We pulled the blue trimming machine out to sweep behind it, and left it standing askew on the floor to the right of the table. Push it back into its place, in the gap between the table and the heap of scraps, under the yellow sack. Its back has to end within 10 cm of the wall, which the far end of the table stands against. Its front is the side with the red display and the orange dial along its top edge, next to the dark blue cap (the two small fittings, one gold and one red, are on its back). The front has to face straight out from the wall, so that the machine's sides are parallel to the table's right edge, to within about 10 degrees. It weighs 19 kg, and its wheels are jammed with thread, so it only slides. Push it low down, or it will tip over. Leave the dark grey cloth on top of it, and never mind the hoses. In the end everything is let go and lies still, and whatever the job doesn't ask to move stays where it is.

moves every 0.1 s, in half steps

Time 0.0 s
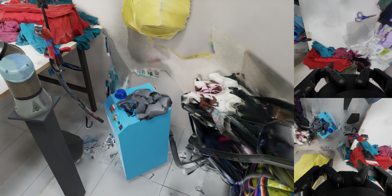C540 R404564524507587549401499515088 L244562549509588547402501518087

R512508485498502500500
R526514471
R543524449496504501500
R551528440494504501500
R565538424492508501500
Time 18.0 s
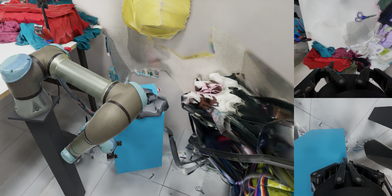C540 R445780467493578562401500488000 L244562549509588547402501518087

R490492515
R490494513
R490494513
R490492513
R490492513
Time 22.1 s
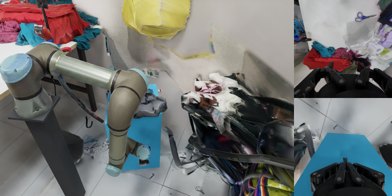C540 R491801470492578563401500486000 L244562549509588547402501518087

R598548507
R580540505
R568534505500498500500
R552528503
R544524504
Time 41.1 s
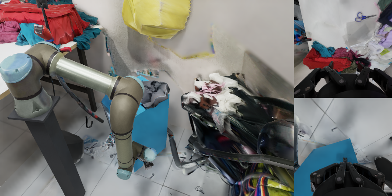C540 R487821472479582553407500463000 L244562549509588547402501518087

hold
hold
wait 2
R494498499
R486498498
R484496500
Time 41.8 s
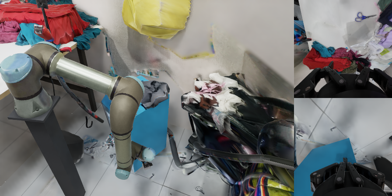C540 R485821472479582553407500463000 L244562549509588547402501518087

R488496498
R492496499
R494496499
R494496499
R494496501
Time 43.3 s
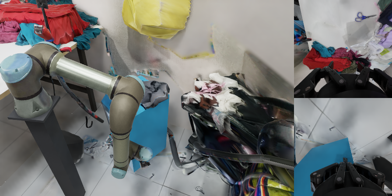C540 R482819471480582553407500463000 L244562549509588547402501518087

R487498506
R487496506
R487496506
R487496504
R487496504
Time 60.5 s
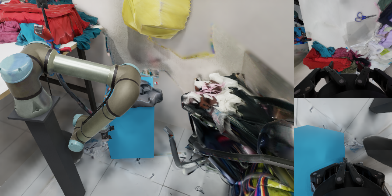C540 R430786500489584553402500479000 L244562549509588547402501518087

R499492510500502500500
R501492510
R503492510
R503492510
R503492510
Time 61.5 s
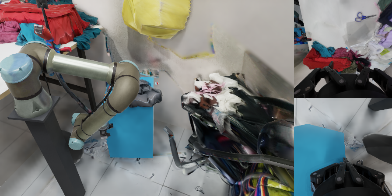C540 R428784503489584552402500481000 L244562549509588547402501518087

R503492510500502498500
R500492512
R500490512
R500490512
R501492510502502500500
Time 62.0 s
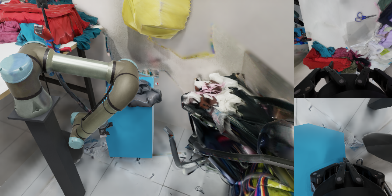C540 R427783504490585552402500482000 L244562549509588547402501518087

R500492512
R500492512
R500492512500502498500
R500492512
R502492512
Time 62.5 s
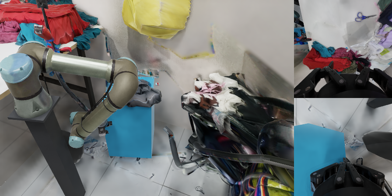C540 R427782506491585552401499484000 L244562549509588547402501518087

R500492512502502498500
R501492510
R500490512
R498492514502502500500
R498492514
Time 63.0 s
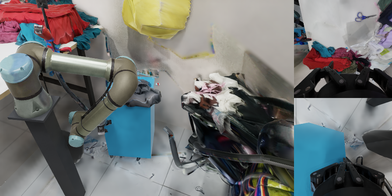C540 R426781508491585552401499485000 L244562549509588547402501518087

R500492512
R502490512500502498500
R502490512
R503492510
R503492510502502498500
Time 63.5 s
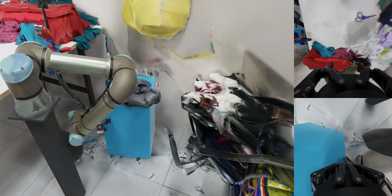C540 R425780510492585552401499487000 L244562549509588547402501518087

R502492512
R502490512502504498500
R500492512
R502492512
R500494512500502498500
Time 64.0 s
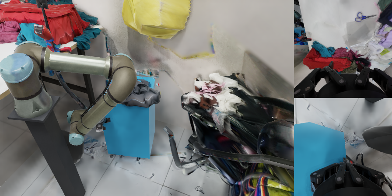C540 R424779512493585552401499489000 L244562549509588547402501518087

R500492512
R502492512500504498500
R500492512
R502492512
R503492510502502498500
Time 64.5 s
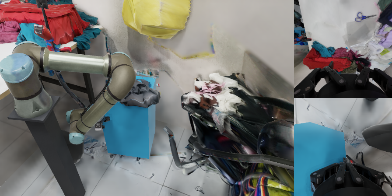C540 R423778513495585552400499491000 L244562549509588547402501518087

R502490512
R502490512502504498500
R500492514
R502492512500504498500
R502492512
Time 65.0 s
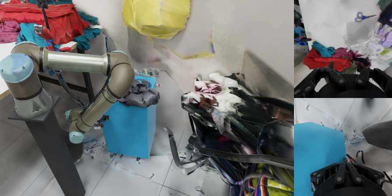C540 R423776515496585552400499493000 L244562549509588547402501518087

R502492512
R502492512502502498500
R502492512502504498500
R504490513
R502492512500504498500
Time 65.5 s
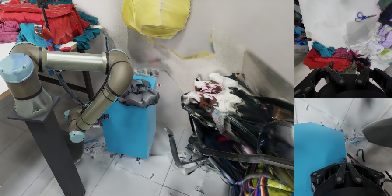C540 R422775517497585552400499496000 L244562549509588547402501518087

R502492512
R502492512
R504490513502502498500
R504490513502504498500
R504490513
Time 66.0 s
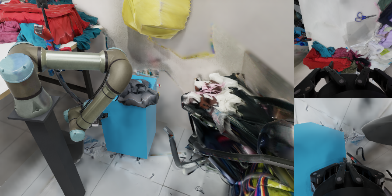C540 R421774519499585552400499498000 L244562549509588547402501518087

R504492513500504498500
R504492513
R504490513500504498500
R506490513
R506490513502504498500
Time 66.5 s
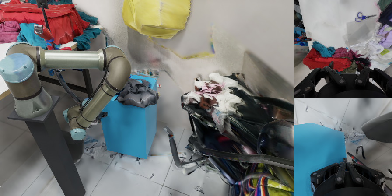C540 R421773521500586552400499501000 L244562549509588547402501518087

R506490513
R506490513502504498500
R504490515500504498500
R506490515
R506490515500504498500
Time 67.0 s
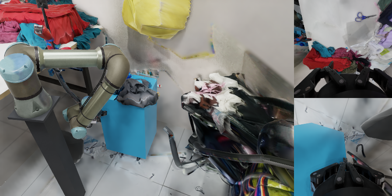C540 R420772523501586551400499504000 L244562549509588547402501518087

R506492513
R506490513502504498500
R506490513503504496500
R506490515503506496500
R506490515
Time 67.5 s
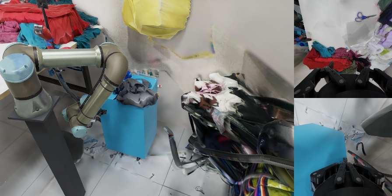C540 R420771525503586551400499508000 L244562549509588547402501518087

R506492513500504498500
R506490513
R506490513502504498500
R506490515502504498500
R506490515502506498500
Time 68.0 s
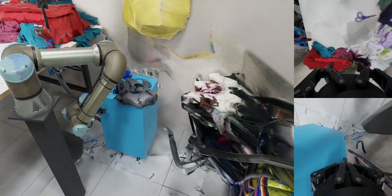C540 R419770526505586551401499511000 L244562549509588547402501518087

R504492515
R507492511
R507494509
R509494505
R507494505
R507494505
R507496505
R507496505
R507496505
R507496505
R507496505
R507496505
R507496505
R507496505
R506500487
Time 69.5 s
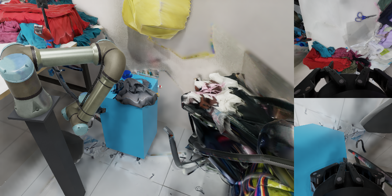C540 R419769527505586551401499512000 L244562549509588547402501518087

R504504470
R528524457502500498500
R546542460504500501500
R578564460
R588572460506500499500
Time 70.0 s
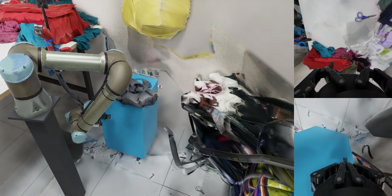C540 R430777518506584553401500512000 L244562549509588547402501518087

R599578457506500499500
R597578455508498499500
R599578457506498501500
R599578457508498499500
R599578457508500499500
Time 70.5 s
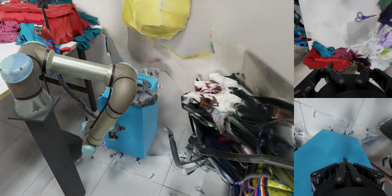C540 R453795508507581558401500511000 L244562549509588547402501518087

R599578455508500499500
R594574458
R590570462506498501500
R573560468
R562550472
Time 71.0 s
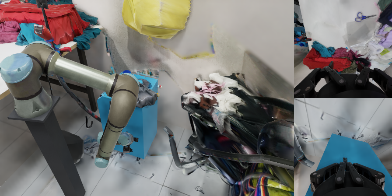C540 R474811499506579562401500510000 L244562549509588547402501518087

R545538480502500500500
R539532483
R528526488
R526522489
R513512494
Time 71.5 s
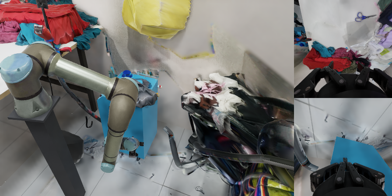C540 R482817496506578562401500510000 L244562549509588547402501518087

R505506497
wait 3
R506500503
R513498506
R517496506
R517494506
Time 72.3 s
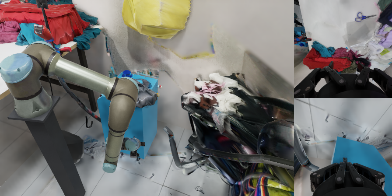C540 R484818496506578562401499510000 L244562549509588547402501518087

R516494504
R512496504
R510496503
R510496503
R510494503
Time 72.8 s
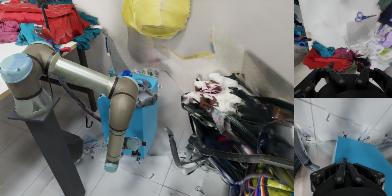C540 R485817497506578562401499510000 L244562549509588547402501518087

R510494501
R508494503
R508494503
R508494503
R508494501
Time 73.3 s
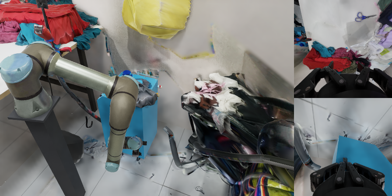C540 R487816497506578562401500510000 L244562549509588547402501518087

R508496503
R508496503
R508496503
R508494501
R510494501
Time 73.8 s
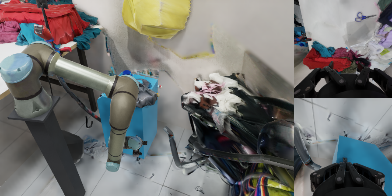C540 R487816497506578562401499510000 L244562549509588547402501518087

R510492503
R512492504
R514490504
R513490506
R513490506502498498500
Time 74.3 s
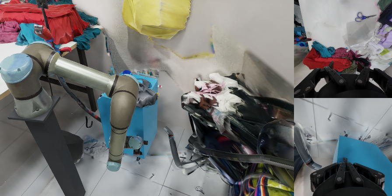C540 R488815497506578562401499511000 L244562549509588547402501518087

R511490506
R511490506
R511488506
R513490506
R513488506
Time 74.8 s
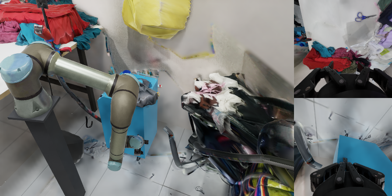C540 R489814498505578563400499510000 L244562549509588547402501518087

R511490506500498498500
R511490506
R511490506
R513490506500498498500
R513488506
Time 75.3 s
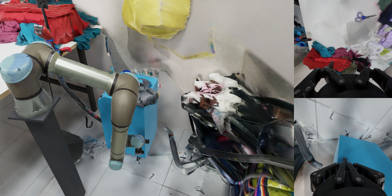C540 R491813498505578562400499509000 L244562549509588547402501518087

R515488508502496498500
R515488508
R517488508
R515488508
R517488508500498498500
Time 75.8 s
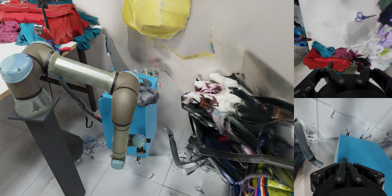C540 R493812499504578563400499508000 L244562549509588547402501518087

R517488508
R517488508500496498500
R517488508
R517488508
R517488508500498500500
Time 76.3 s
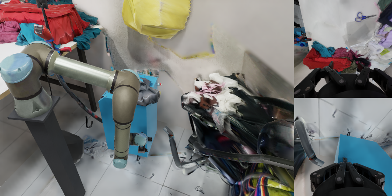C540 R495811500503578563400500506000 L244562549509588547402501518087

R517488510
R517488510500496498500
R517488510
R517488508
R517488508502498500500
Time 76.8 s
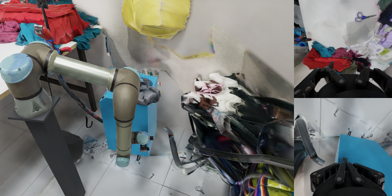C540 R497809501502578562400499504000 L244562549509588547402501518087

R517488510
R517488510502496498500
R519488511
R517488510
R517488510500498498500
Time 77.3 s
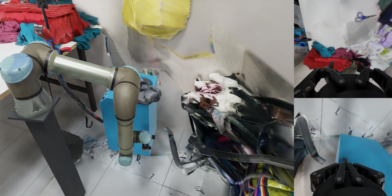C540 R499808502501578563400499503000 L244562549509588547402501518087

R517488510
R515488510500496500500
R517488510
R517486510
R517488510
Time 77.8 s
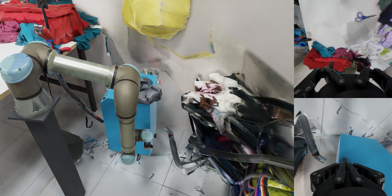C540 R502806504500578563400499501000 L244562549509588547402501518087

R515488510500498498500
R515488512
R515488512500496498500
R516488512
R515488510
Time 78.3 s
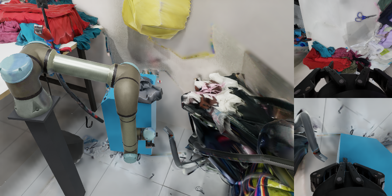C540 R504805505499578562400499500000 L244562549509588547402501518087

R515488510502498498500
R515488512
R515488512502496498500
R515488512
R515488512
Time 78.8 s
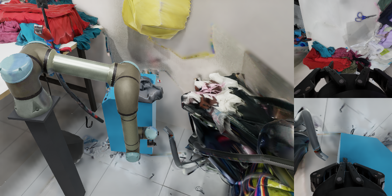C540 R506804506498578563400499498000 L244562549509588547402501518087

R515488512500498498500
R515486512
R515488512500496500500
R514488514
R514488514
